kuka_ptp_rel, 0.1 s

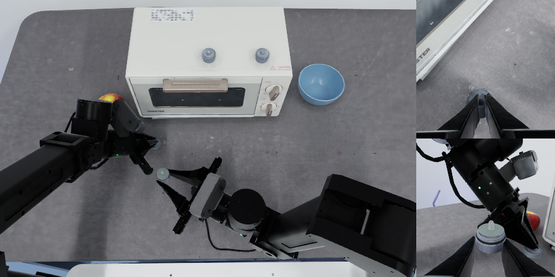R joints 62 113 33 80 2 -2, 232 107 135, 51 86 -1, 86 -51 1, 25. L joints -12 90 47 -12 26 35, 344 152 76, 40 -54 -74, -82 -58 -2, 8. Camera 5 23 779, 44 0 -90, -2 -100 -1

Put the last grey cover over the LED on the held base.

R: GRIP(0.0)
L: PTP_REL {A1 -0.45, A2 -5.39, A3 0.90, A4 -6.27, A5 -0.36, A6 -0.47}
L: GRIP(0.0)
